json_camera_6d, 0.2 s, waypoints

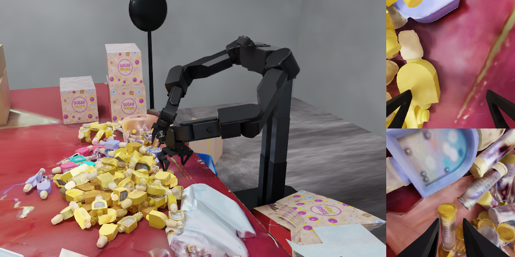R -183 76 2007, -39 85 35, -92 -40 -6, 30. L -82 161 1733, -11 88 46, 74 -24 63, 99. Camera 787, 0 -94 -34
{"right": {"position": [-0.183, 0.076, 2.007], "rotation": [-0.090, 0.340, -0.936, -0.917, -0.396, -0.056], "gripper": 0.030}, "left": {"position": [-0.082, 0.161, 1.733], "rotation": [-0.669, -0.409, 0.621, 0.736, -0.243, 0.633], "gripper": 0.099}}

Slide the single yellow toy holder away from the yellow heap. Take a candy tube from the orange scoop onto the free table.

{"right": {"position": [-0.182, 0.082, 2.010], "rotation": [-0.082, 0.345, -0.935, -0.921, -0.386, -0.061], "gripper": 0.030}, "left": {"position": [-0.076, 0.166, 1.748], "rotation": [-0.658, -0.415, 0.628, 0.747, -0.251, 0.616], "gripper": 0.099}}
